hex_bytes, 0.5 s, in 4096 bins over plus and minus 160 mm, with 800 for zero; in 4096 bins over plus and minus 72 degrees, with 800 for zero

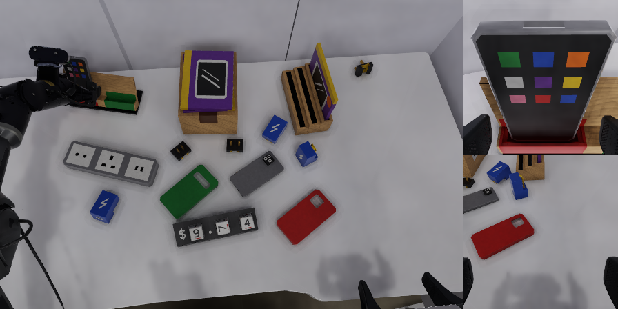R 264 621 21, -11 52 85, 99 3 11, 100. L -359 737 464, 9 79 60, 99 0 -15, 81. Camera 799, 0 93 37, 100 0 0

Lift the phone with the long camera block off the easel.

8008008008008008000007F780A81480080080039D
